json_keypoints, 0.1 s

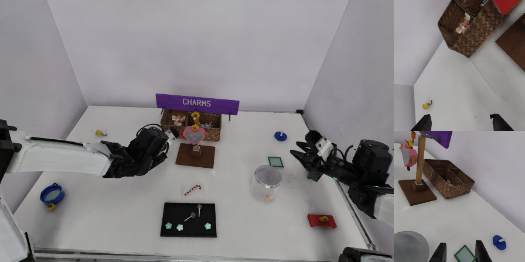R 306 -316 205, 77 61 -21, 64 -68 36, 27. L 369 138 149, 88 2 -48, -38 -58 -72, 60. Camera -163 -11 691, 75 0 -67, 2 -100 2
{"right": {"points": [214.2, -389.2, 230.1, 291.3, -300.4, 196.6, 321.3, -332.5, 213.3]}, "left": {"points": [263.9, 135.7, 206.4, 353.9, 114.8, 119.8, 384.3, 161.8, 177.5]}}

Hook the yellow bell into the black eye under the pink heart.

{"right": {"points": [214.1, -389.1, 229.9, 291.3, -300.4, 196.4, 321.0, -332.3, 213.0]}, "left": {"points": [275.4, 164.8, 204.5, 357.5, 140.6, 113.2, 393.1, 176.1, 163.6]}}
